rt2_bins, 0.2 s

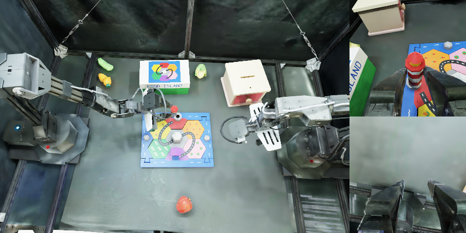R 4 -248 152, -1 0 -100, 96 27 0, 34. L 107 37 102, 21 -90 -39, -98 -18 -12, 22. Camera -271 19 890, 41 1 -91, 5 -100 1

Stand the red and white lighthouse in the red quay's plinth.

0 128 128 128 128 128 128 107 130 126 124 125 135 132 255
